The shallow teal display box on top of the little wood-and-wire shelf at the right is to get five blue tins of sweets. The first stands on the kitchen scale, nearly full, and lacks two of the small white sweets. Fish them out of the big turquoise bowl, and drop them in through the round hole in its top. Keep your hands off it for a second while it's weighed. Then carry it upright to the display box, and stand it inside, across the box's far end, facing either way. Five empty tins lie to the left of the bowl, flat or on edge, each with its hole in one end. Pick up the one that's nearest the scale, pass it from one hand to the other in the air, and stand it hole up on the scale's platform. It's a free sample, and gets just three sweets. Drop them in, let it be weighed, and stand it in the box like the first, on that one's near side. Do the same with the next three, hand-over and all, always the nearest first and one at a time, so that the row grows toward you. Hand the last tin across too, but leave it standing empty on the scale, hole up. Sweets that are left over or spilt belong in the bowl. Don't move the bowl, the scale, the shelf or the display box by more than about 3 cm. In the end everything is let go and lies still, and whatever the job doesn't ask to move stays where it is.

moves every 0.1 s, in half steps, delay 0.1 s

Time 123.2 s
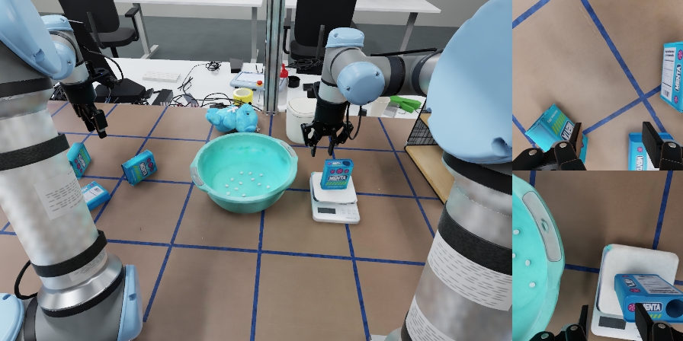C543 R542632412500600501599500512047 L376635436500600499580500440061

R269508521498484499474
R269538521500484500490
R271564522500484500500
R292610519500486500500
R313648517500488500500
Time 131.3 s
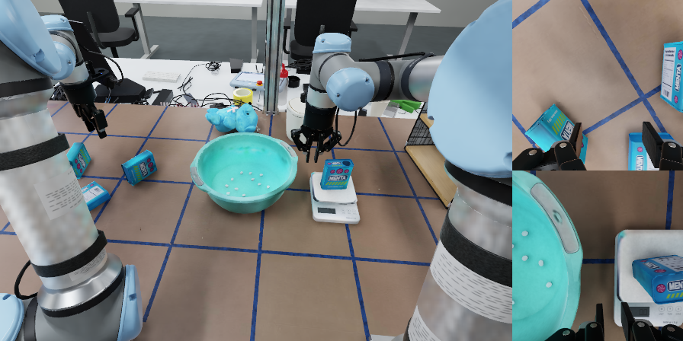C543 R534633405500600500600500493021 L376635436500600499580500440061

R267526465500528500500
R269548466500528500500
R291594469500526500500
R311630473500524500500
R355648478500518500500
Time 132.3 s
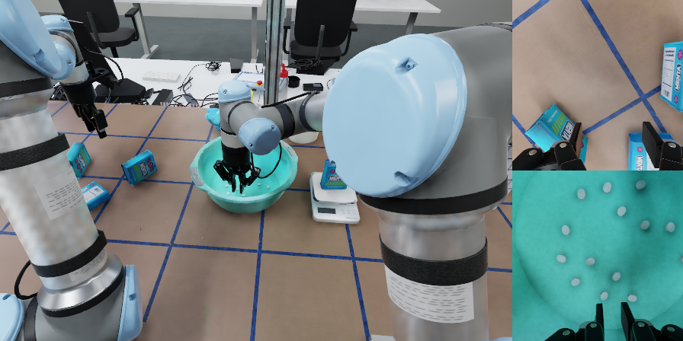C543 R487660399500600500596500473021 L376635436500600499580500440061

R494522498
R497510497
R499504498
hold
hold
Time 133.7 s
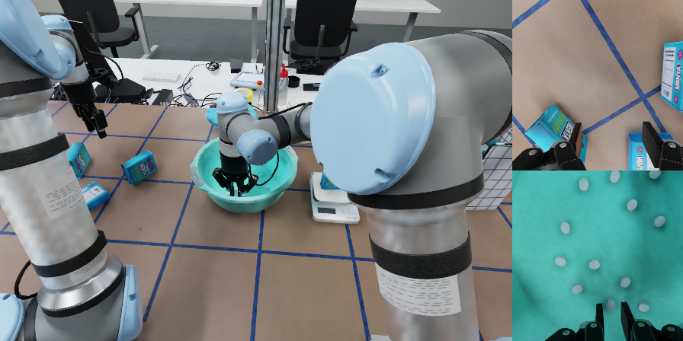C543 R486666399500600500596500473021 L376635436500600499580500440061

R502524501
R502512501500500500479
R502504501500500500479
R501500502500500500479
R501498502500500500481
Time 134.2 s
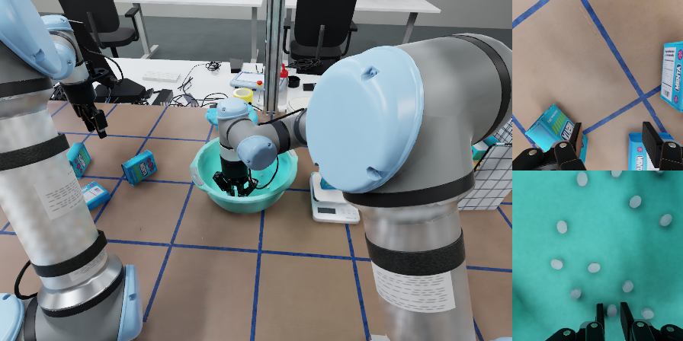C543 R486669399500600500596500473014 L376635436500600499580500440061

R501498502500500500493
R501498502500500500493
R501484502500500500493
R499470502
R514428504
R528388505502498501493
R570348510502492501493
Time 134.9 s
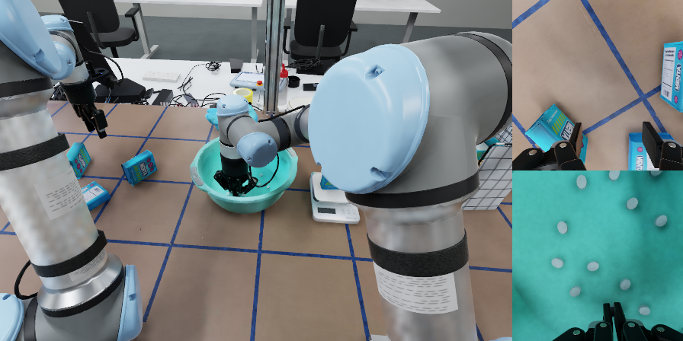C543 R487665399500600499596500473007 L376635436500600499580500440061

R606320516502486501493
R652326522502482501493
R686342525500478500493
R711382525500474500493
R723418526500472500493
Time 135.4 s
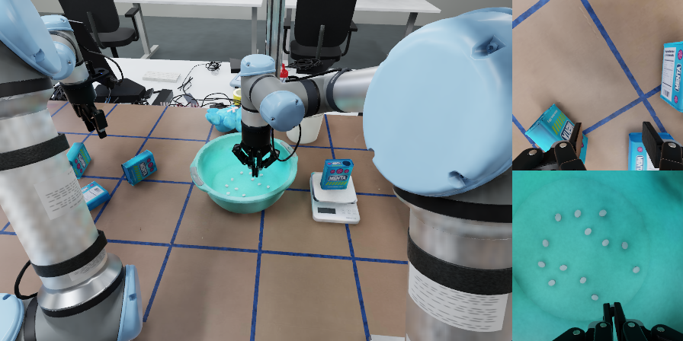C543 R507640402500600500598500481007 L376635436500600499580500440061

R729450526500472500493
R731472526500472500493
R731486526500472500493
R729494526500472500493
R709496524500474500493
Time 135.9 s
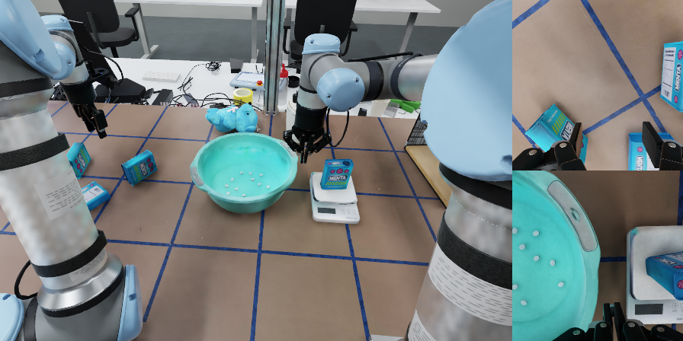C543 R542634407500600499600500496007 L376635436500600499580500440061

R689498521502476501493
R645500516502482501493
R608502512502486501493
R568512508500492500493
R540520504
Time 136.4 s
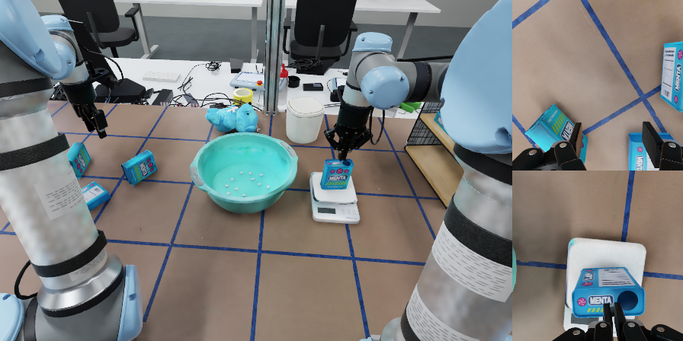C543 R565634409500600500600500506007 L376635436500600499580500440061

R520518501
R510516501
R504512499
R502506501
hold
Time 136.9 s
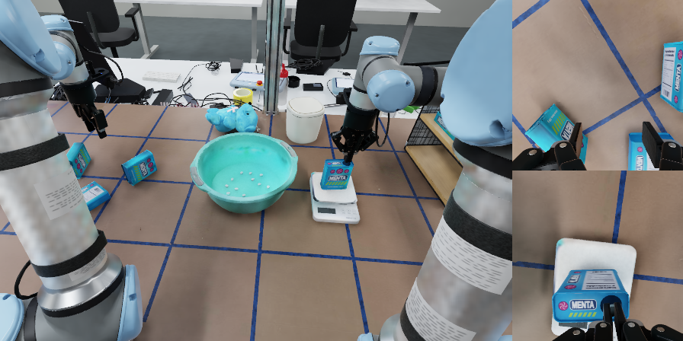C543 R568636410500600500600500507007 L376635436500600499580500440061

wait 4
R499498496
R498498493
R500498494
R499498496
R499498498502500501514
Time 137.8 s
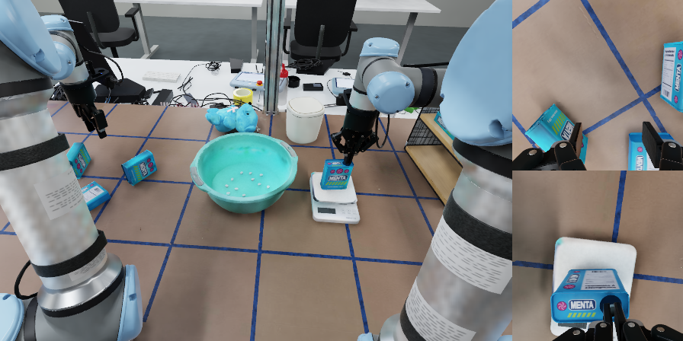C543 R568637409500600499600500507007 L376635436500600499580500440061

R499498498502500501514
R498490499502500501514
R498480499500500500514
R486478498
R471478499500504500500
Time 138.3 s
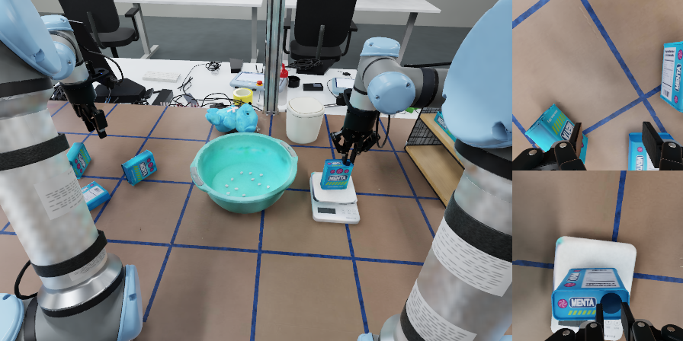C543 R568636409500600500600500507021 L376635436500600499580500440061

R429482496500510500500
R392488494500514500500
R347492491500520500500
R313496488500524500500
R289500485500528500500
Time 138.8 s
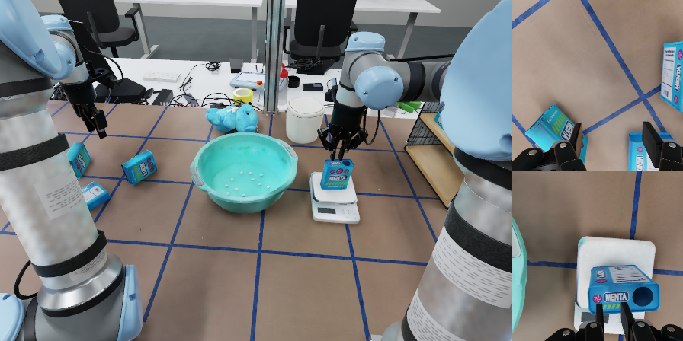C543 R553633408500600500600500500021 L376635436500600499580500440061

R275502484500530500500
R269510482500530500500
R265516481500530500500
R273550481500530500500
R280582481500528500500
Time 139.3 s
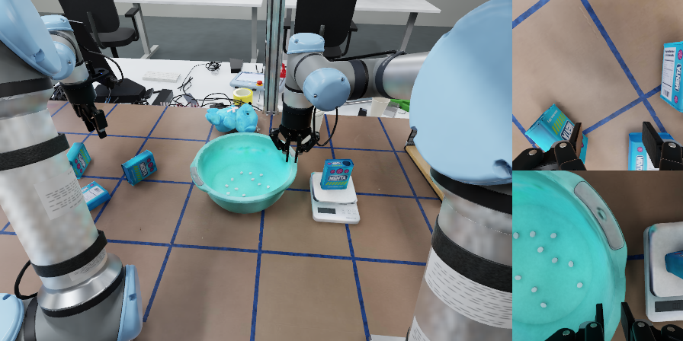C543 R519634406500600500599500485021 L376635436500600499580500440061

R310622485500524500500
R338652486500520500500
R385652490500514500500
R423642492500510500500
R455606496498506499500
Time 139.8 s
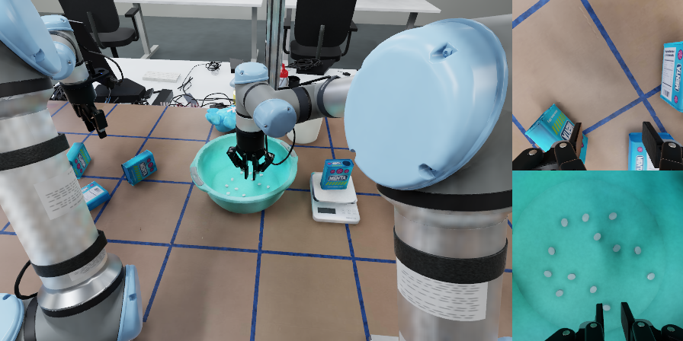C543 R496651404500600500597500475021 L376635436500600499580500440061

R478574496
R488546497
R494526498
R496516499
R498510499
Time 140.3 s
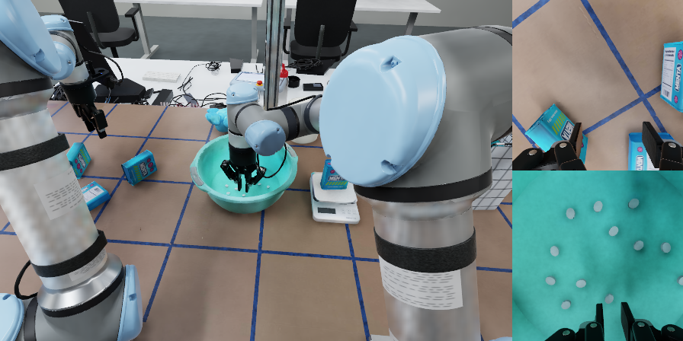C543 R492662404500600500596500473021 L376635436500600499580500440061

R498506499
hold
hold
hold
hold
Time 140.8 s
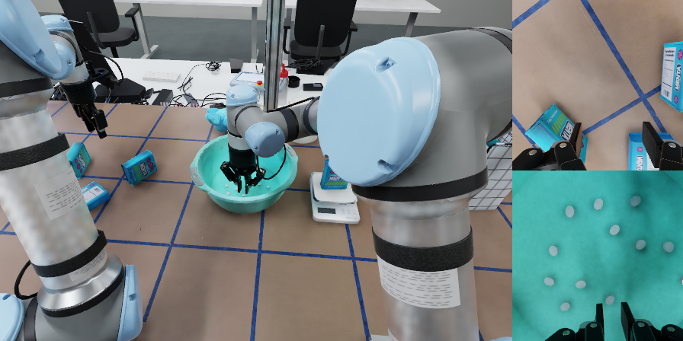C543 R492663403500600499596500473021 L376635436500600499580500440061

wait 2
R502502501
R503508503
R503518503
R503528503
R503534503
R502538501
R502532501
R502526499
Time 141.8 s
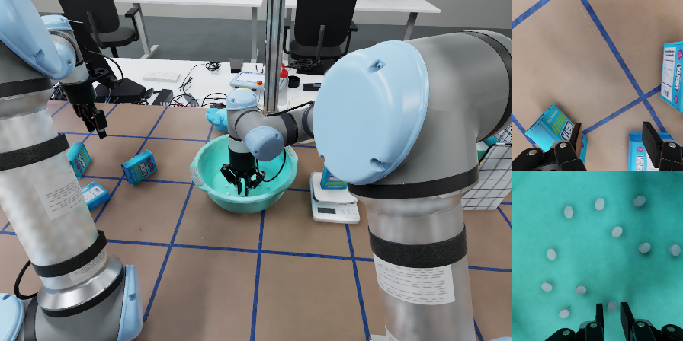C543 R492667404500600500596500473021 L376635436500600499580500440061

R502514499500500500479
R502506499500500500479
R502502499500500500479
R502500499500500500481
R502500501500500500495
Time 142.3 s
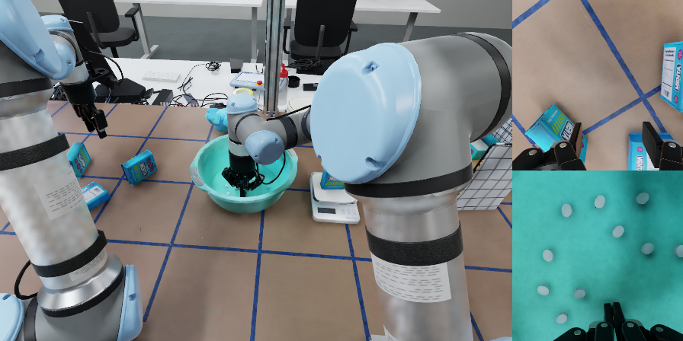C543 R492668404500600500596500473006 L376635436500600499580500440061

R502500501500500500495
R502486501500500500495
R502472501
R516428500
R528390503502496501495
R568348508502490501495
R607320510502486501495
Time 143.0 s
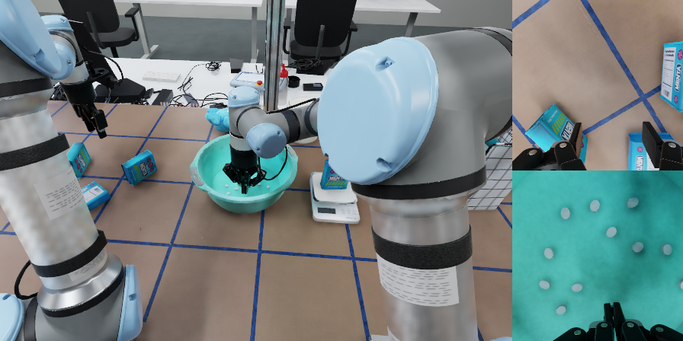C543 R494660404500600499596500474006 L376635436500600499580500440061

R652326513502480501495
R687340514500476500495
R710384512500472500495
R724418514500470500495
R730452514500470500495
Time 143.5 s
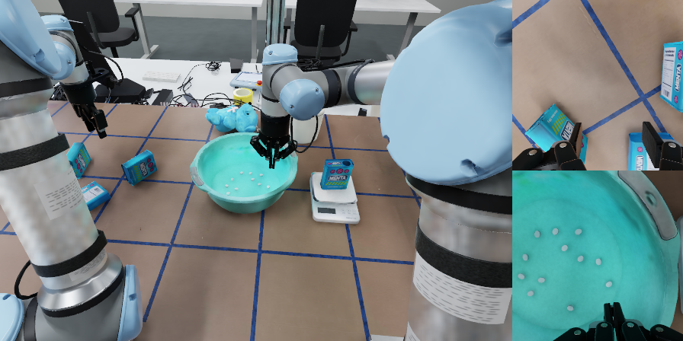C543 R520637407500600500599500485006 L376635436500600499580500440061

R732472514500470500495
R726486512500470500495
R718492512500472500495
R688496510500476500495
R657498509500480500495
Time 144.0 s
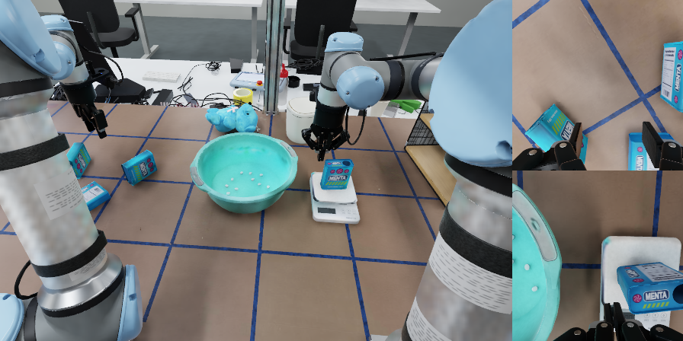C543 R554634409500600500600500500006 L376635436500600499580500440061

R612506507500484500495
R573512505500490500495
R543516503502494501495
R522518502
R510514501
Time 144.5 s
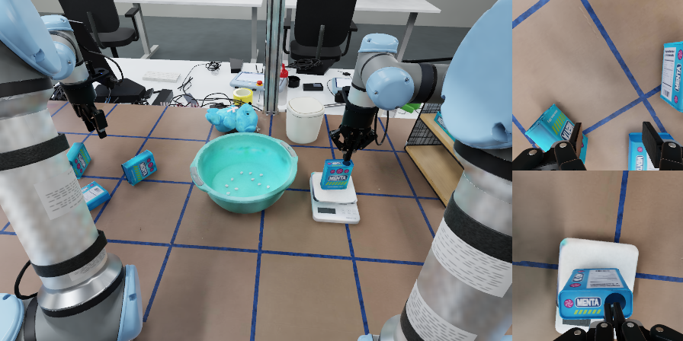C543 R567635410500600500600500507006 L376635436500600499580500440061

R504510499
R502506501
R502504501
hold
hold
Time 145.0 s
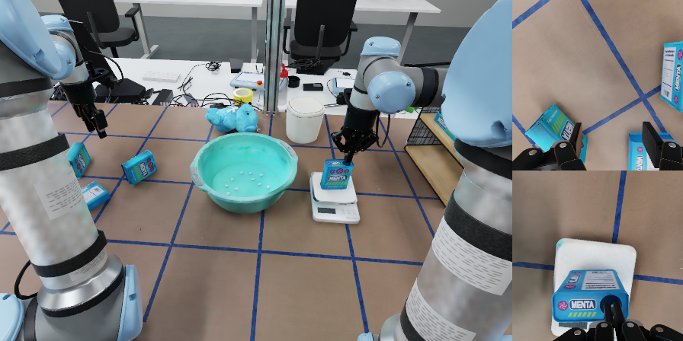C543 R568636410500600500600500507006 L376635436500600499580500440061

R500502500498500499515
R500500500498500499515
R494500500500500500540
R487496501500500500540
R475496500501500498540
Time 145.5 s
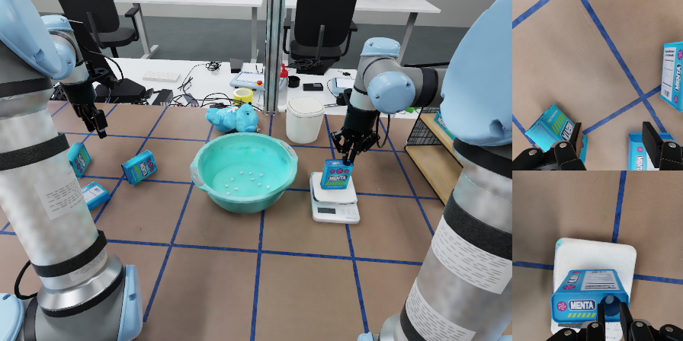C543 R568636410500600500600500507020 L376635436500600499580500440061

R465494499501500498540
R466494497500500500540
R471494499500500500540
R480496499500500500530
R488496499500500500526
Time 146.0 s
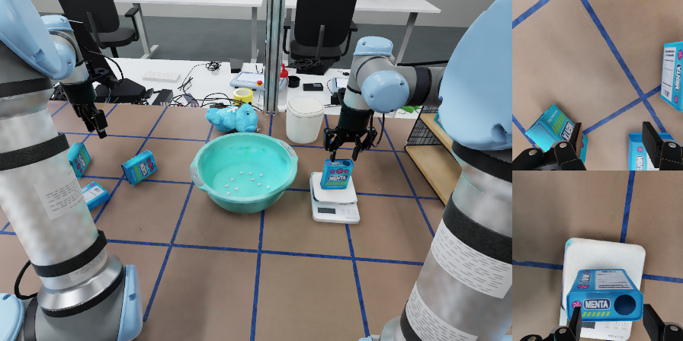C543 R564636409500600500600500507070 L376635436500600499580500440061

R492498500500500500510
R496498501
hold
hold
hold
